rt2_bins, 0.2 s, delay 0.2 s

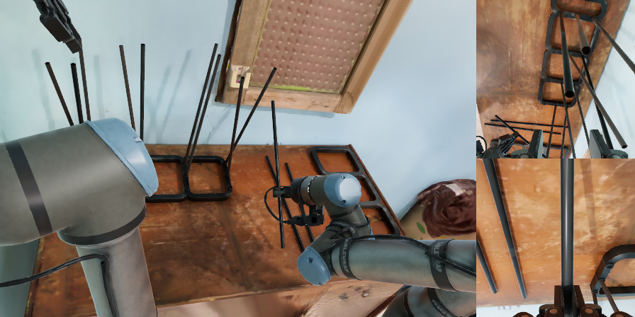R 496 -226 141, 59 10 -80, -7 100 7, 11. L 615 324 523, 7 -43 -90, 99 16 0, 46. Camera -110 198 920, 67 -28 -69, -20 -96 20

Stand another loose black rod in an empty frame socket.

0 140 133 135 139 110 136 255 128 128 128 128 128 128 121
